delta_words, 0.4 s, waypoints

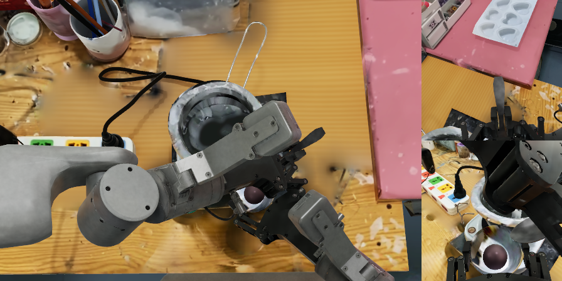R -1 779 126, -69 33 65, 69 -1 73, 61. L 47 695 164, 73 59 35, 44 0 -90, 9. Camera 897, -8 97 25, 100 8 0

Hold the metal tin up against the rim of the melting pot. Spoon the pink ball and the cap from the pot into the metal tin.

R right 0 close 12 L left 13 up 8 away 5 tipaway 4 cw 12 tipright 8 close 9
